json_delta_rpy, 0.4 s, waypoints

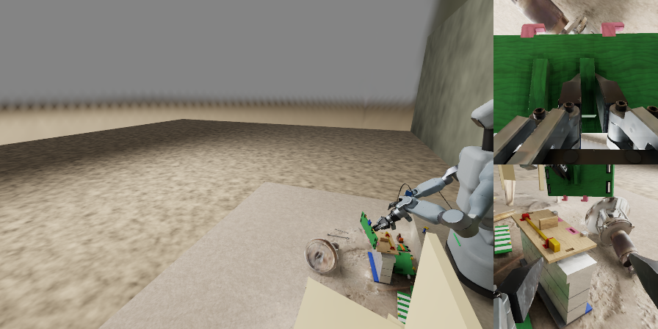R 383 -228 331, 45 86 -23, 89 -44 13, 79. L 525 146 331, 68 12 -72, -39 89 -22, 12. Camera 602 1836 1219, 44 -86 -28, -89 -45 0

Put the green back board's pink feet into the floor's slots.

{"right": {"position": {"x": 0.1, "y": -0.2, "z": -0.1}, "rotation": {"roll": -0.1, "pitch": 0.0, "yaw": 0.0}, "grip": 0.79}, "left": {"position": {"x": -42.4, "y": -61.7, "z": -7.8}, "rotation": {"roll": 10.3, "pitch": 1.4, "yaw": -11.5}, "grip": 0.00}}
